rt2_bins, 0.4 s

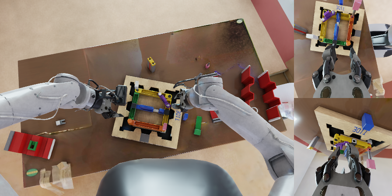R 441 -103 104, 14 32 -94, -98 -7 -17, 20. L 384 128 162, -3 -66 -75, -100 1 4, 40. Camera 190 16 1005, 28 1 -96, 4 -100 0

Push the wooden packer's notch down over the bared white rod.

0 140 117 127 110 118 149 210 103 156 128 141 132 145 170
